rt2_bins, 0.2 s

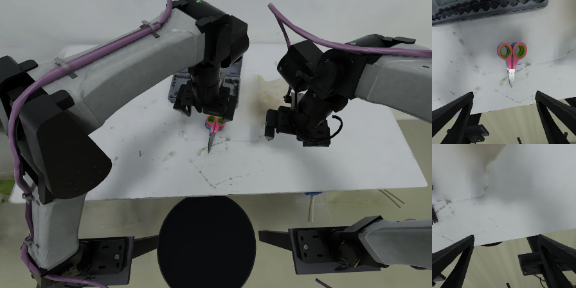R 252 -200 119, -1 0 -100, -23 -97 0, 89. L 326 6 123, 0 1 -100, -26 -97 -1, 89. Camera 57 0 548, 40 -3 -92, -4 -100 2

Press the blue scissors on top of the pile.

0 128 128 128 128 128 128 0 128 128 128 128 128 128 0
